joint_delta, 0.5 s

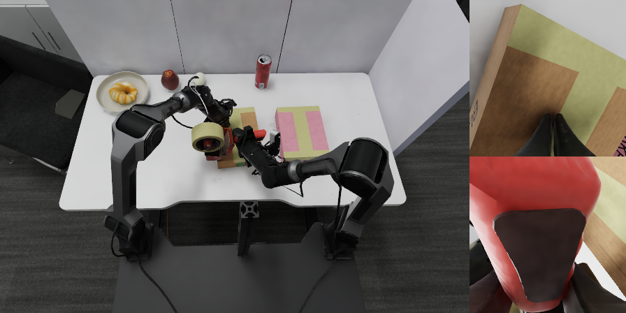R joints 63 99 -36 45 -46 74, 287 -3 157, 81 47 -36, -38 -5 -92, 31. L joints -30 120 -84 -22 40 -44, 391 37 73, 15 -38 -91, 49 -77 41, 0. Camera -187 14 934, 46 -1 -89, 0 -100 1

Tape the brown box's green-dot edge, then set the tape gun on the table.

R496577524431426592469 L496507510500499498500
